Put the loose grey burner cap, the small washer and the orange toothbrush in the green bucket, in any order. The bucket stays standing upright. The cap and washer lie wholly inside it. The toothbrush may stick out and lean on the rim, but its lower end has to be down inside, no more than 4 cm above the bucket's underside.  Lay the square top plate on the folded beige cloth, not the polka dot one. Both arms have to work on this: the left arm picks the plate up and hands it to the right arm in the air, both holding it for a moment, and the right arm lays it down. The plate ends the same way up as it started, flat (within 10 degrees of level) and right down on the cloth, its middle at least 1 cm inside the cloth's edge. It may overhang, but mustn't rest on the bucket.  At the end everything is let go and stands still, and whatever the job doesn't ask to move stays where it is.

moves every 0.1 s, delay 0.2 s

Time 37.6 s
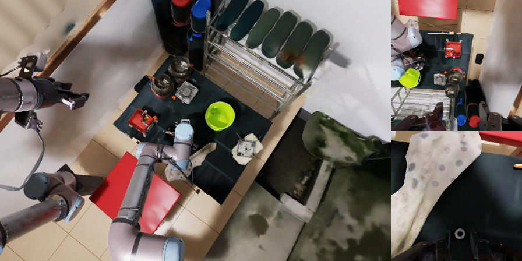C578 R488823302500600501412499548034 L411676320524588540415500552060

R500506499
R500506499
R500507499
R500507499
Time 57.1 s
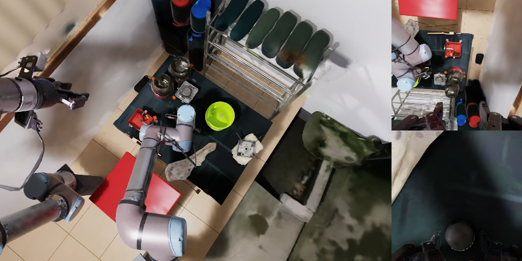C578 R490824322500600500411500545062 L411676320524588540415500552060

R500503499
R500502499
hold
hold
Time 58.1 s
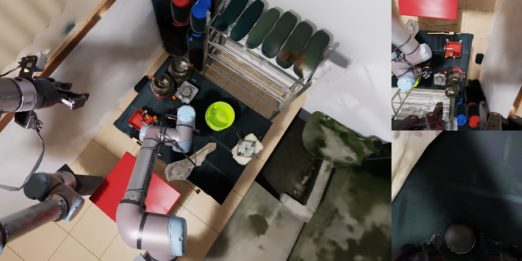C578 R490825321500600500411500545062 L411676320524588540415500552060

R500499500
R500499501500500500460
R500499501500500500460
R500499501500500500460
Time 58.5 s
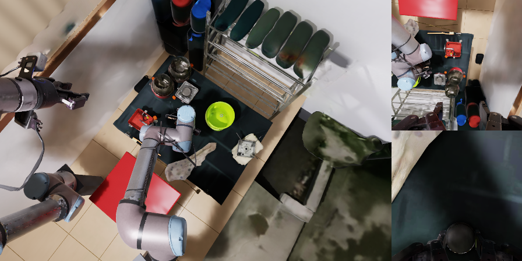C578 R490825321500600500411500545047 L411676320524588540415500552060

R500499501500500500460
R500495501
R501491500
R501485500
R500480500
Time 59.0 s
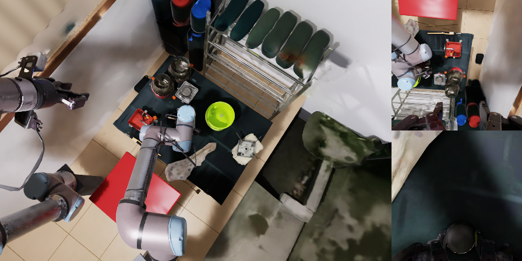C578 R490825321500600500411500545047 L411676320524588540415500552060

R500475501
R500473501
R500472501
R500474501
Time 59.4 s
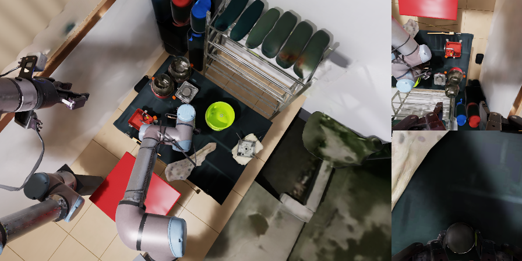C578 R490822321500600499411500545047 L411676320524588540415500552060

R501473500
R501473500
R501473500
R500473500
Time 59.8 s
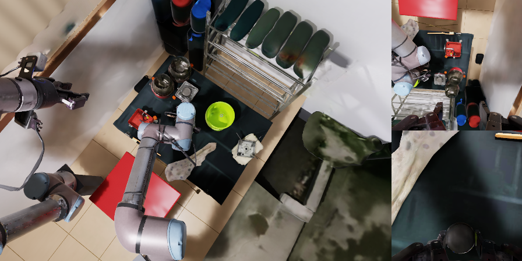C578 R490816321500600499411500545047 L411676320524588540415500552060

R500472501
R500474501
R500479501
R500485500
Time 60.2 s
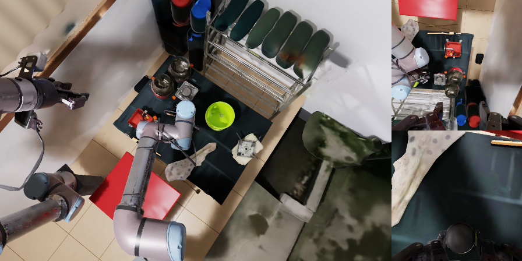C578 R490810321500600499411500545047 L411676320524588540415500552060

R500490500
R500494500
R500496500
R501496501
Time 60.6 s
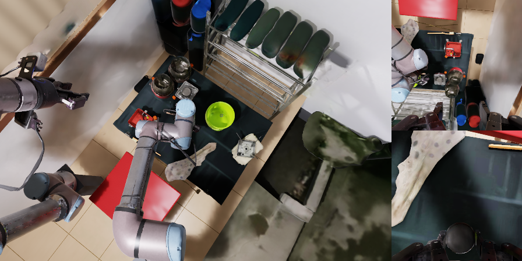C578 R490807321500600499411500545047 L411676320524588540415500552060

R501497501
R500497501
R500497500
R500498500
R500498500
R500498500
R500498500
R500498500
R500498500
R500498500
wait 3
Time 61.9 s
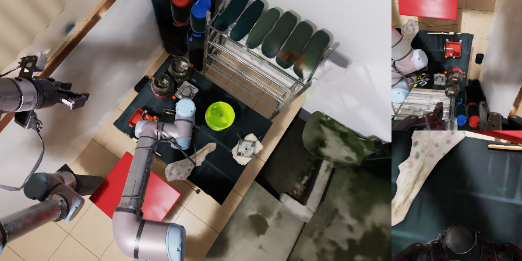C578 R490806321500600500411500545047 L411676320524588540415500552060

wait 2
R512496505504500498490
R540485516512501495490
R578468527522502490490
R611451533530503485490
R596456527526503487490
R601450522526504485490
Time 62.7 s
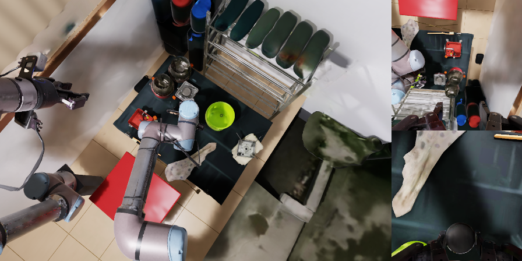C578 R498803325503600509411499545047 L411676320524588540415500552060

R584456514521504487490
R561467508515503490490
R540478504510502494490
R522487502505501497490
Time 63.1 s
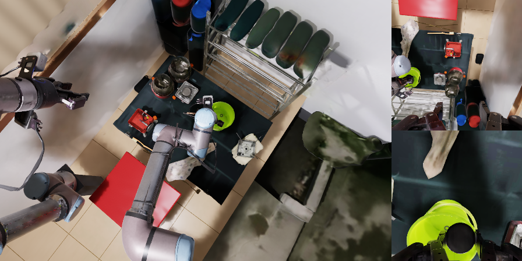C578 R522791331515594530412499548047 L411676320524588540415500552060

R511494501503500498490
R505497500
R503498500
hold
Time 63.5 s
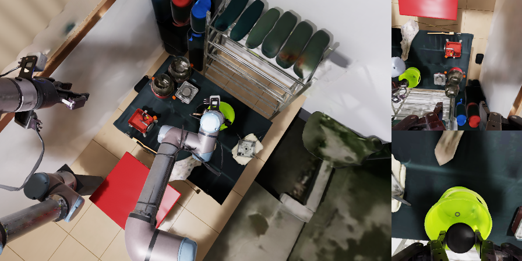C578 R529788331519592535413500549047 L411676320524588540415500552060

hold
hold
hold
hold
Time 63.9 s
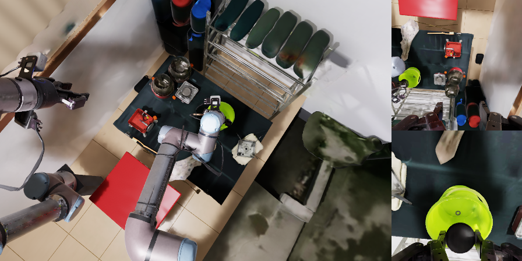C578 R530787331520591536413500549047 L411676320524588540415500552060

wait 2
R501505502
R502511505
R503516507
R504521508
R505523509
R504518507
R504519507
R504519508
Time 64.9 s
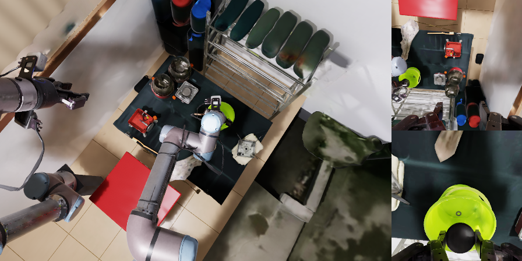C578 R531791333520591536413500549047 L411676320524588540415500552060

R504521509
R504523509
R504522509
R504522509
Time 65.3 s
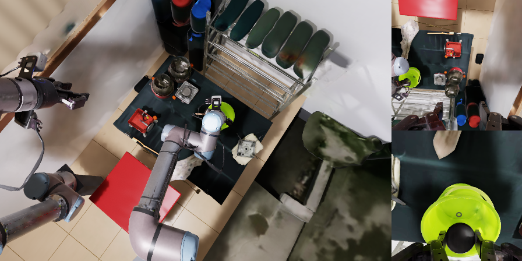C578 R532795335520591536413500549047 L411676320524588540415500552060

R504523509
R504523509
R505524509
R504522508
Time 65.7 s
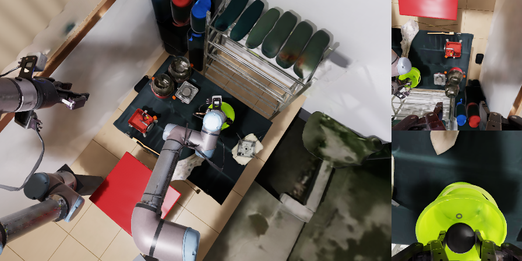C578 R533800337520591536413500549047 L411676320524588540415500552060

R504522509
R504523509
R504523509
R505524509
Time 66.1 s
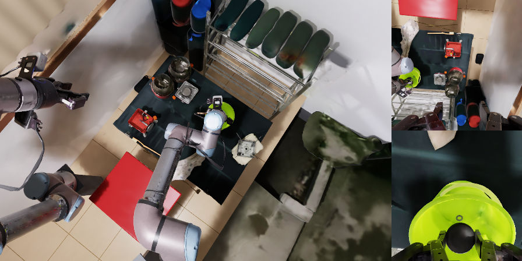C578 R534805339520591536413500549047 L411676320524588540415500552060

R504522509
R504520508
R503517507
R502514505
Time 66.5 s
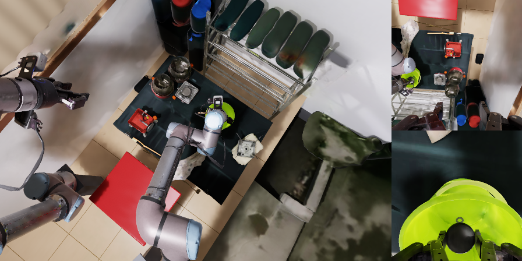C578 R535810341520591536413500549047 L411676320524588540415500552060

R502511504
R501508503
R501506502
R500505501500500501514
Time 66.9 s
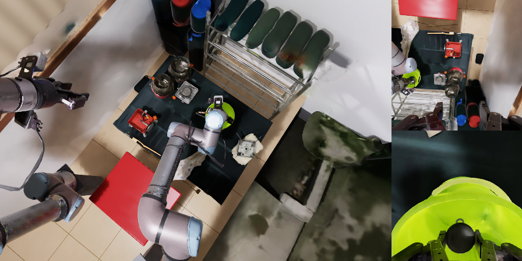C578 R536814342520591536413500549047 L411676320524588540415500552060

R500503501500500501507
R500502500500500501507
R500501500500500500507
R498495498499500500506
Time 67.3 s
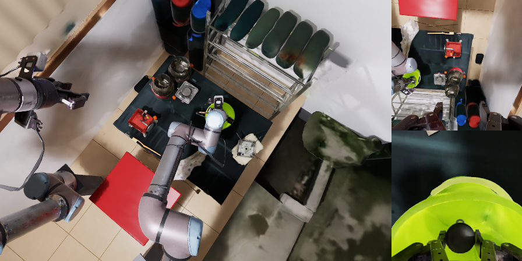C578 R536814342520591536413500549047 L411676320524588540415500552060

R497490496
R496485494
R495479492
R494478491
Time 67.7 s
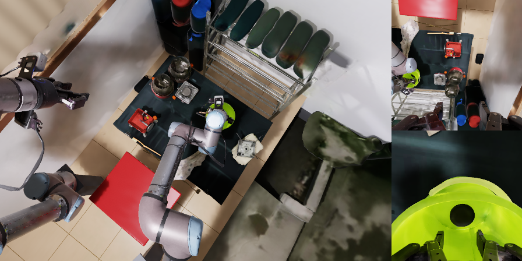C578 R536814342520591536413500549053 L411676320524588540415500552060

R494478491
R494478491500500500479
R494477492500500500479
R493477491500500500479
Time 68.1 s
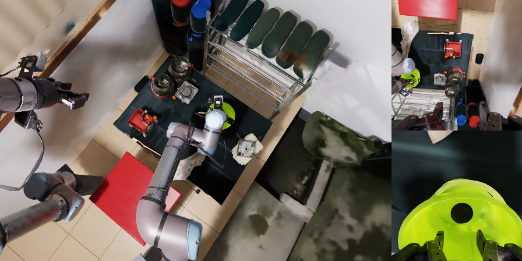C578 R535809340520591535413500549053 L411676320524588540415500552060

R493477491
R493477491500500500491
R495481493
R495481493
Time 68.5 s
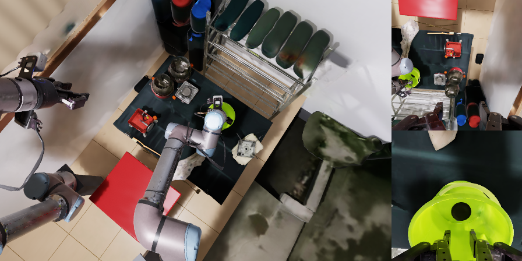C578 R534804338520591535413500549032 L411676320524588540415500552060

R495481493
R494479492
R494478491
R494477491
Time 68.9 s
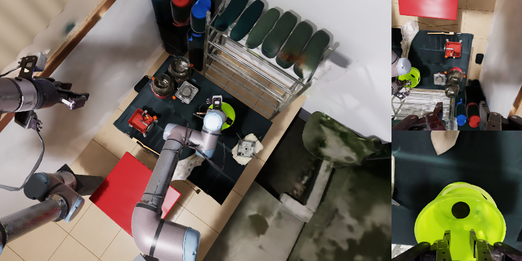C578 R533799336520591536413500549032 L411676320524588540415500552060

R495481493
R496487495
R497492497
R497496498
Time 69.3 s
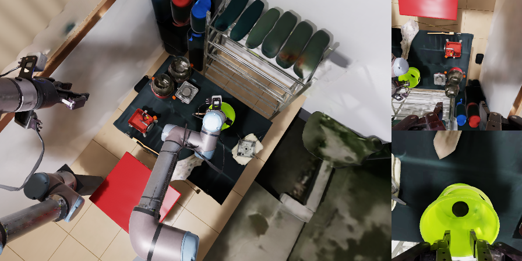C578 R532794334520591536413500549032 L411676320524588540415500552060

R498498499
R498499499
R498499499
hold
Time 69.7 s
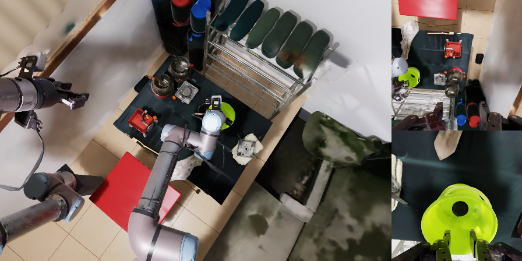C578 R531793334520591535413500549032 L411676320524588540415500552060

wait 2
R494500500499498500500
R480503500497493499500
R458508499494485498500
R433514497491475497500
R407519492487464496500
R385524485484455495500
R369528476482447495500
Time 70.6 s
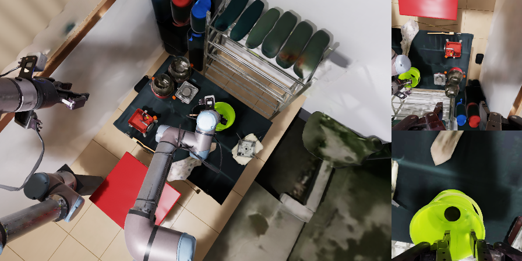C578 R523794333517593533408503539032 L411676320524588540415500552060

R395522479486457496500
R389524470485453496500
R385525461485449496500
R376527450483443496500
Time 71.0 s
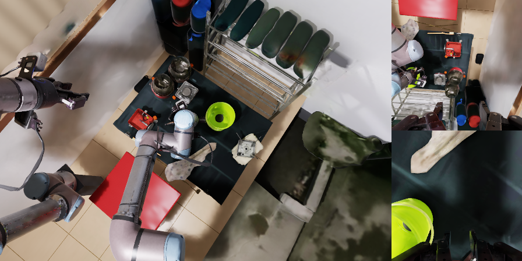C578 R494800329509596526400510500032 L411676320524588540415500552060

R402521458487455497500
R403521451486453498500
R408520446487453498500
R410520441486452499500
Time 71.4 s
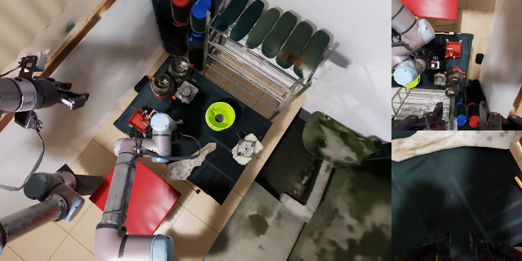C578 R467806320504599516410510458032 L411676320524588540415500552060

R417519441487454499500
R431517446489460500500
R449513458492470500500
R467508472495481500500
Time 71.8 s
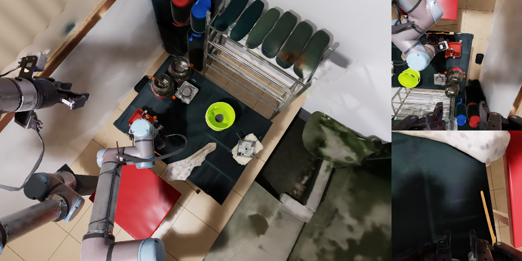C578 R446811307501600506433505426032 L411676320524588540415500552060

R481505484497489500500
R490502492498494500500
R496501496499497500500
R498501498
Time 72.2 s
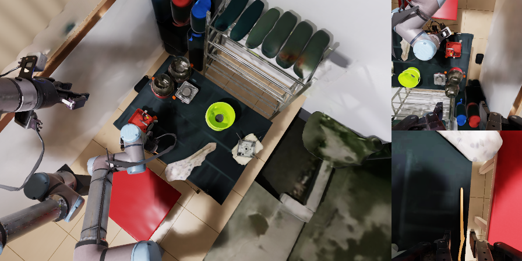C578 R436813299500600501448501414032 L411676320524588540415500552060

hold
hold
hold
hold
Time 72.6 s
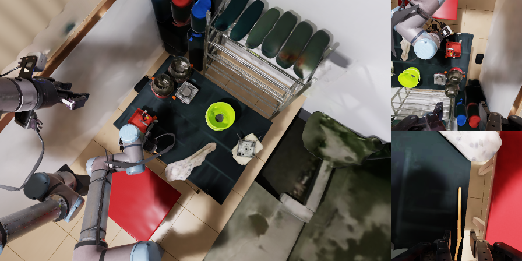C578 R435813298500600500450500413032 L411676320524588540415500552060

R500505501
R500509501
R501512501
R501515500
R501515500
R501515499
R501514499
